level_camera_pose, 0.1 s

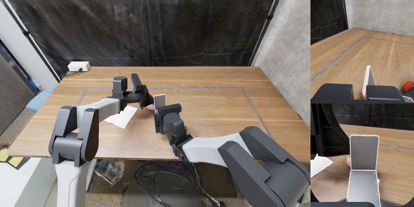R 33 577 421, -22 32 92, 97 -1 23, 59. L -13 537 518, 92 21 33, 34 -2 -94, 0. Camera 637, -1 73 68, 100 2 0
R508644355478532592597499523059 L497634379592521533534498406000

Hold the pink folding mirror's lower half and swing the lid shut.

R508644355479538590597499523055 L500632367596521520521498402000
